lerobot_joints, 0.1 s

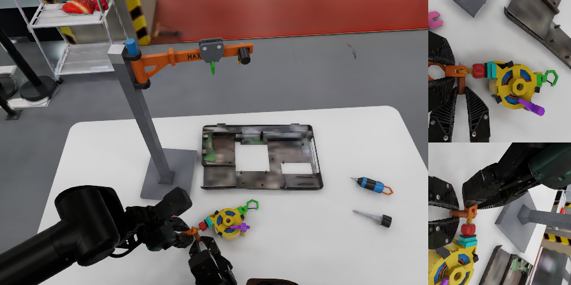R joints -21 -26 73 -112 -43 28 -52, 375 80 31, 77 34 -54, 48 -86 14, 12. L joints -45 53 -63 -118 51 63 -8, 397 114 34, 21 -40 -89, -88 -48 0, 17. Camera 144 -2 845, 56 5 -82, 1 -100 -5
{"right_j1.pos": -21.3, "right_j2.pos": -26.1, "right_j3.pos": 73.0, "right_j4.pos": -111.7, "right_j5.pos": -42.6, "right_j6.pos": 27.8, "right_j7.pos": -52.3, "right_grip.pos": 12, "left_j1.pos": -45.4, "left_j2.pos": 52.6, "left_j3.pos": -62.6, "left_j4.pos": -117.8, "left_j5.pos": 50.7, "left_j6.pos": 63.0, "left_j7.pos": -8.3, "left_grip.pos": 18}

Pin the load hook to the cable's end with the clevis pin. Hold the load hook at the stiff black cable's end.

{"right_j1.pos": -20.3, "right_j2.pos": -28.0, "right_j3.pos": 71.0, "right_j4.pos": -111.7, "right_j5.pos": -45.0, "right_j6.pos": 22.4, "right_j7.pos": -47.3, "right_grip.pos": 0, "left_j1.pos": -45.1, "left_j2.pos": 52.2, "left_j3.pos": -62.6, "left_j4.pos": -117.9, "left_j5.pos": 51.4, "left_j6.pos": 63.5, "left_j7.pos": -8.7, "left_grip.pos": 0}
